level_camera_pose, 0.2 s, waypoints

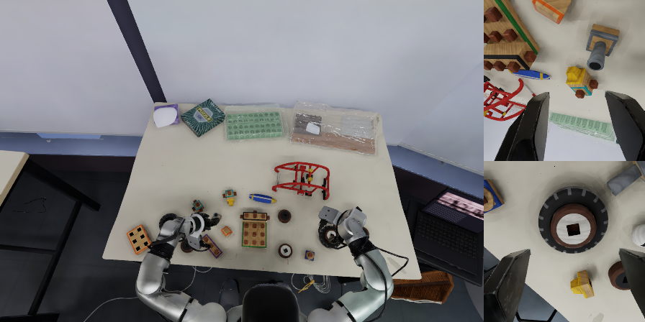R 339 927 208, -1 100 0, 60 1 80, 71. L -112 918 257, 45 80 40, -88 32 36, 43. Camera 1021, 0 88 48, 100 0 0
R585732302499600500560501580071 L472729314545580540412532536043

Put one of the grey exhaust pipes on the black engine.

R585730302499600501560500580071 L473731318524593529409511541042
